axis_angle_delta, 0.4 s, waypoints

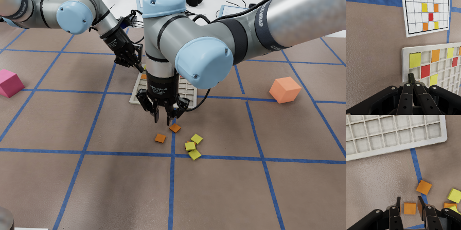R 399 30 49, 0 0 -100, -25 -97 0, 32. L 670 129 20, -4 -54 -84, -7 -83 55, 0. Camera 14 7 500, 67 -1 -75, 3 -100 3

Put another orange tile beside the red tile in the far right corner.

right position: -4.8 1.0 -0.3; rotation: 0.00 0.00 -1.00 1.5; gripper: 3.3
left position: -0.1 0.1 -0.2; rotation: 0.41 0.91 -0.01 0.3; gripper: 0.0
